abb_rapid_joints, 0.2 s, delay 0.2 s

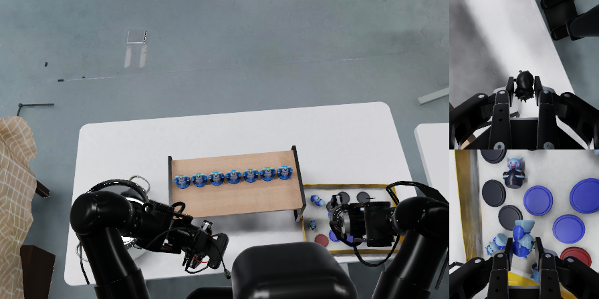R joints 97 -28 -58 99 65 -22 5, 366 -271 63, 33 -4 -94, -94 -8 -32, 31. L joints -105 23 41 -116 120 -27 -8, 253 134 111, 9 -14 -99, -92 37 -13, 30. Camera 10 48 1278, 44 3 -90, 1 -100 -2
T_ROB_R: MoveAbsJ [97.1,-27.6,-57.6,99.2,65.1,-21.8,5.1], vmax, fine, tool0;
T_ROB_R: g_MoveTo 30.9;
T_ROB_L: MoveAbsJ [-105.0,22.9,41.4,-115.9,120.1,-27.1,-8.5], vmax, fine, tool0;
T_ROB_L: g_MoveTo 30.2;

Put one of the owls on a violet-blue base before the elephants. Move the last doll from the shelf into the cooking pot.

T_ROB_R: MoveAbsJ [91.7,-39.3,-56.6,101.6,66.9,-12.8,13.6], vmax, fine, tool0;
T_ROB_R: g_MoveTo 12.1;
T_ROB_L: MoveAbsJ [-114.8,30.9,48.6,-117.6,128.0,-21.8,-20.7], vmax, fine, tool0;
T_ROB_L: g_MoveTo 11.7;
